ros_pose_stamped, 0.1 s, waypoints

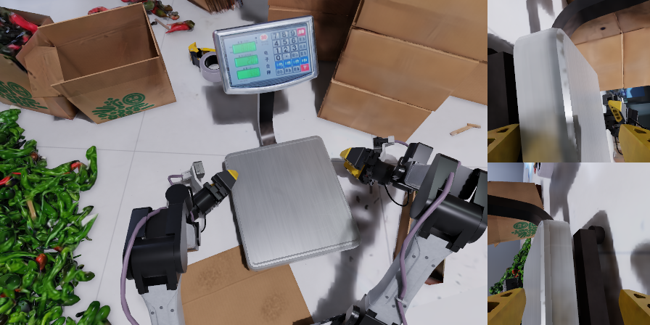R 412 -367 86, 74 59 -32, -11 -37 -92, 67. L 450 -21 92, 47 -86 -17, -15 -27 95, 68. Camera 97 23 896, 44 -11 -89, -28 -96 -2
right_pose: {position: {x: 0.4120, y: -0.3666, z: 0.0858}, orientation: {x: -0.768, y: 0.269, z: -0.312, w: 0.491}}
right_gripper: {position: 0.0668}
left_pose: {position: {x: 0.4496, y: -0.0208, z: 0.0917}, orientation: {x: 0.760, y: 0.091, z: 0.239, w: 0.597}}
left_gripper: {position: 0.0680}

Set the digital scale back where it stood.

right_pose: {position: {x: 0.3925, y: -0.3657, z: 0.1167}, orientation: {x: -0.747, y: 0.267, z: -0.304, w: 0.528}}
right_gripper: {position: 0.0737}
left_pose: {position: {x: 0.4571, y: 0.0197, z: 0.0645}, orientation: {x: 0.766, y: 0.172, z: 0.190, w: 0.590}}
